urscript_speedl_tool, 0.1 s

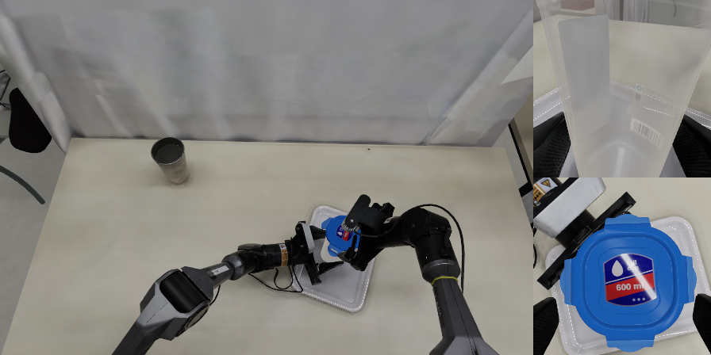R 204 809 279, -36 91 22, 55 2 83, 99. L 178 937 292, 95 23 18, 19 -1 -98, 72. Camera 992, 0 88 47, 100 -1 0

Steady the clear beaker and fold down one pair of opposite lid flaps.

speedl(in_tool([-0.012, 0.001, 0.024, 0.00, 0.00, 0.00]), a=5) # right
rq_move(0) # right
speedl(in_tool([0.000, 0.000, 0.000, 0.00, 0.00, 0.00]), a=5) # left
rq_move(88) # left
